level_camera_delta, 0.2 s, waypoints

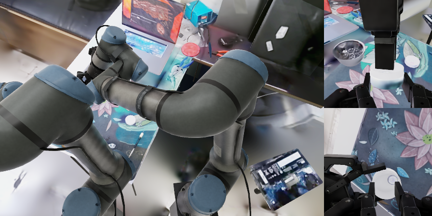R -269 827 531, -46 87 -17, 87 48 7, 30. L -287 861 524, 82 50 30, 34 0 -94, 46. Camera 1000, 5 87 48, 100 -5 0

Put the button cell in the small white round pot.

R511481504499500500541 L500500500500500500460
